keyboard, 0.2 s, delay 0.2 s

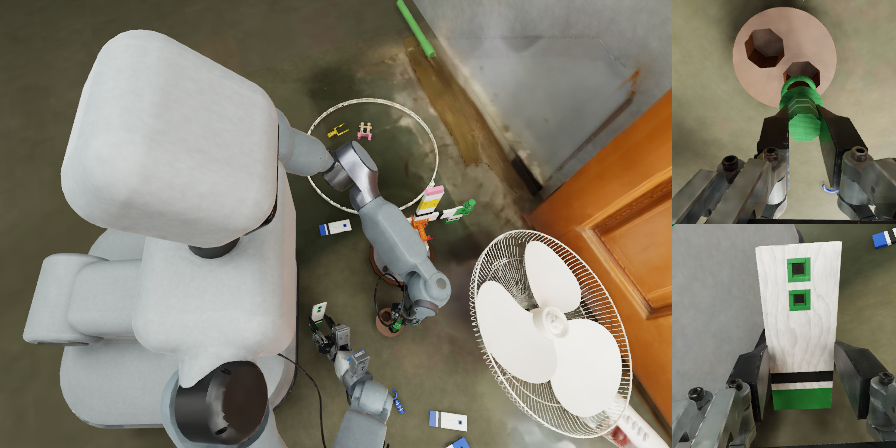R -56 1157 172, -48 44 75, 87 35 35, 42. L 188 1183 162, -11 99 -12, 95 7 -32, 17. Camera 1290, 0 93 38, 100 0 0

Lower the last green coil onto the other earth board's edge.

R> x42 L> f2 x17
